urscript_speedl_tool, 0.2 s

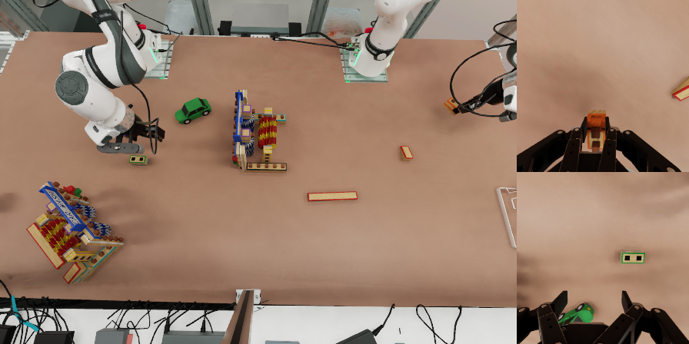R -383 772 384, 2 99 14, -100 1 4, 87. L 792 819 542, -13 97 19, -84 -1 -55, 32. Camera 935, 0 95 32, 100 0 0

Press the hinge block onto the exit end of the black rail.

speedl(in_tool([0.043, 0.093, 0.068, 0.00, 0.12, 0.03]), a=5) # right
rq_move(1) # right
speedl(in_tool([0.032, 0.123, -0.007, 0.03, 0.00, 0.09]), a=5) # left
rq_move(255) # left
